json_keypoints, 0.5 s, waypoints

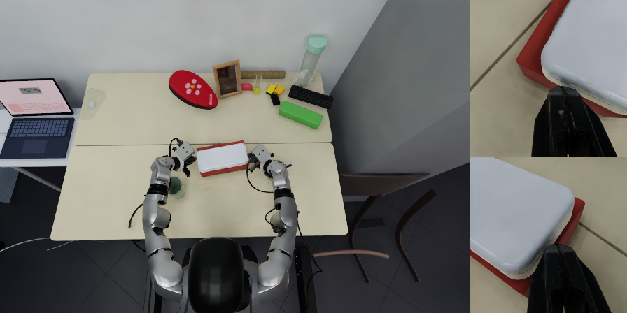R 447 -99 65, 59 63 -51, 73 -68 0, 0. L 428 123 69, 44 -54 -71, -76 -64 2, 0. Camera 73 -30 1009, 36 -1 -93, 1 -100 1
{"right": {"points": [376.4, -174.1, 125.7, 440.0, -91.8, 65.0, 454.6, -105.5, 65.1]}, "left": {"points": [375.2, 188.2, 154.6, 420.6, 116.5, 69.1, 435.9, 129.4, 68.7]}}

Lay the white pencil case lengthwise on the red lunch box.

{"right": {"points": [377.2, -176.7, 129.0, 443.1, -97.1, 67.1, 457.4, -111.1, 67.5]}, "left": {"points": [376.1, 192.5, 157.9, 423.4, 123.6, 71.2, 438.4, 136.8, 71.2]}}
